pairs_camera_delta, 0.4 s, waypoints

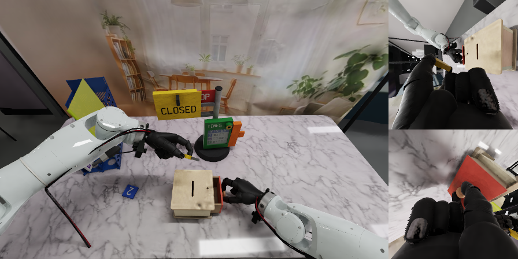R 114 251 654, -94 26 22, -2 60 -80, 22, tips 20 -121 196, 20 -154 194, -3 -121 122, 12 -123 89, 27 -118 103. L -30 91 536, 80 42 -43, 37 23 90, 41, tips -19 109 220, -23 160 202, -22 118 121, -8 119 114, 8 117 107. Camera 704, 0 -68 -73

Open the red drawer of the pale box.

R: position x=+53 y=+2 z=+0 rotation rx=-0.1 ry=+0.1 rz=+0.0 grip=-22 thumb thumb_x=+0 thumb_y=+0 thumb_z=+0 | L: position x=+6 y=+15 z=-2 rotation rx=+14.5 ry=+0.0 rz=+10.3 grip=-41 thumb thumb_x=+0 thumb_y=+0 thumb_z=+0 index index_x=+0 index_y=+0 index_z=+0 middle middle_x=+0 middle_y=+0 middle_z=+0
